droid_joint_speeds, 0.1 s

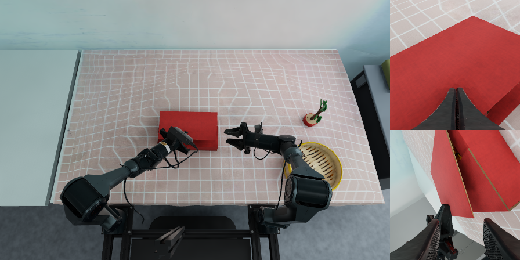R joints -11 95 -40 81 65 -21, 308 -155 130, 29 85 -45, -54 -24 -81, 40. L joints -40 93 -41 2 -15 -3, 326 26 105, 62 -53 -58, -64 -77 0, 0. Camera 6 -21 1016, 35 0 -94, 0 -100 0

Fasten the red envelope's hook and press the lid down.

[0.00, 0.00, 0.00, 0.00, 0.00, 0.00, 0.59, 0.01, 0.01, -0.03, 0.08, 0.03, -0.05, 1.00]
